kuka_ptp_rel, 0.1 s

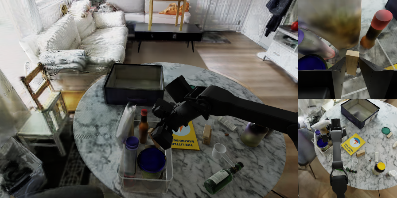R joints 13 137 129 -46 -15 -11, 575 177 139, 48 38 -79, 51 -85 -10, 22. Camera 289 462 608, 59 -51 -62, -63 -77 4

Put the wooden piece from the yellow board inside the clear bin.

PTP_REL {A1 -0.09, A2 0.46, A3 -0.94, A4 0.79, A5 -0.41, A6 -0.87}
GRIP(9.8)
